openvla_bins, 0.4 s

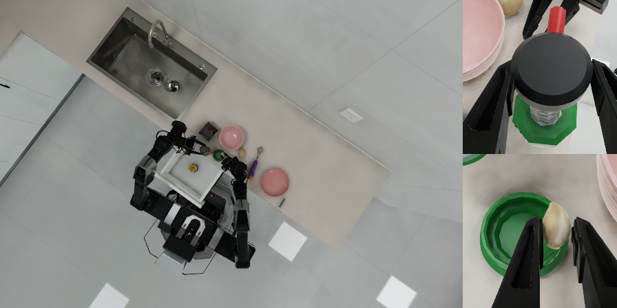R -45 9 1412, -53 -66 53, 80 -60 3, 16. L -152 -25 1289, 85 30 44, -30 95 -8, 42. Camera 1478, 0 -6 -100

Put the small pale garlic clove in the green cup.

117 126 129 128 129 123 25 128 128 128 128 128 128 0
